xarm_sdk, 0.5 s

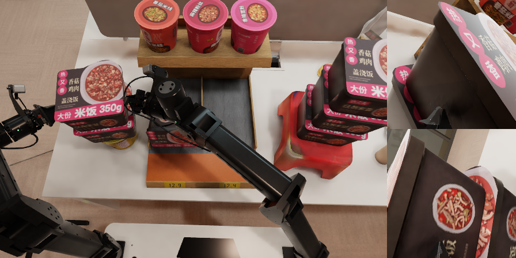R 400 238 276, 41 85 -34, 31 -48 -82, 0. L 377 420 268, 70 -66 -28, -39 -67 63, 0. Camera 60 46 873, 39 1 -92, 3 -100 0
right.set_servo_cartesian([400.3, 237.7, 275.7, -112.6, -27.4, -15.0])
right.set_gripper_position(0)
left.set_servo_cartesian([377.0, 420.2, 268.3, 113.7, -46.5, 29.0])
left.set_gripper_position(0)

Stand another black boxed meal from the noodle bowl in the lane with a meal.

right.set_servo_cartesian([376.5, 252.2, 305.0, -107.7, -28.7, -12.3])
left.set_servo_cartesian([372.3, 394.1, 297.1, 109.1, -47.5, 29.6])
